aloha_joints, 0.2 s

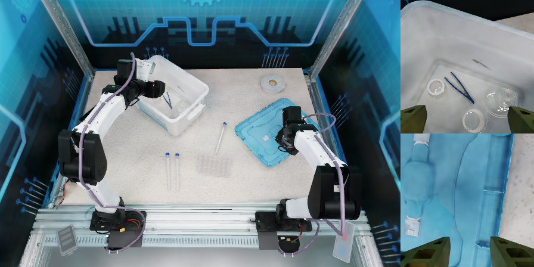R joints -1 79 47 -39 14 44, 289 -350 80, 32 -24 -91, -72 -69 -7, 31. L joints -9 100 81 -20 14 3, 486 191 210, 71 -34 -62, -35 -93 11, 66. Camera -169 0 953, 50 0 -87, 0 -100 0
[-0.153, 1.744, 1.409, -0.356, 0.240, 0.046, 0.71, -0.023, 1.383, 0.828, -0.674, 0.247, 0.772, 0.33]

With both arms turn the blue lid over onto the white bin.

[-0.095, 1.580, 1.279, -0.237, 0.453, 0.145, 0.72, -0.064, 1.399, 0.841, -0.792, 0.274, 0.860, 0.32]
